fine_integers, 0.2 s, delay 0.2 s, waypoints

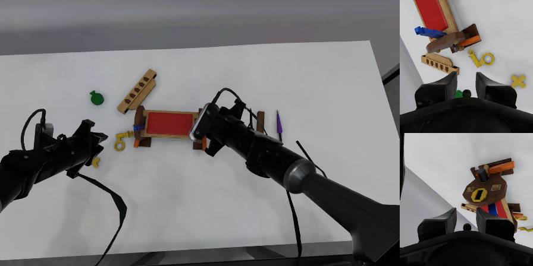R 417 -18 156, 60 36 -71, -76 54 -36, 31. L 367 267 146, 48 -27 -83, -72 42 -55, 27. Camera 177 18 774, 31 -1 -95, -3 -100 0
41689,-1814,15551,-12236,20236,-24,3082,36669,26716,14628,-13797,23859,-7163,2682

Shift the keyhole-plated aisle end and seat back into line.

42271,-1232,17045,-8282,23250,-154,3110,35719,29946,11524,-10809,24092,-3604,2828
